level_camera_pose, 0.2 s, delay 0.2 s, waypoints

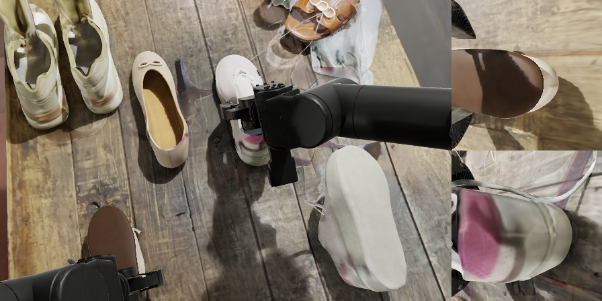R 43 926 504, -13 82 55, -97 1 -24, 80. L -173 937 152, -3 98 21, -97 2 -23, 94. Camera 964, 0 92 40, 100 0 0
R511731376487582555403501476080 L457734288497598521403502477094

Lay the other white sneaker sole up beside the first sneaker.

R511719375487582556403501476039 L457721286497598520403502477093
